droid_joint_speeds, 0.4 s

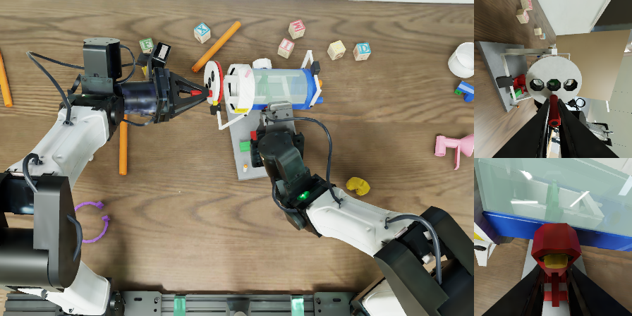R joints 37 93 34 26 25 15, 367 -59 100, 86 13 -49, 16 -99 2, 27. L joints -3 101 61 -6 70 -44, 385 76 191, 20 -95 -25, 3 -25 97, 13. Camera 40 33 856, 32 -3 -95, 0 -100 4

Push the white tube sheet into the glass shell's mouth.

[0.00, 0.00, 0.00, 0.00, 0.00, 0.00, 1.00, 0.00, 0.00, 0.00, -0.02, 0.00, 0.01, 1.00]
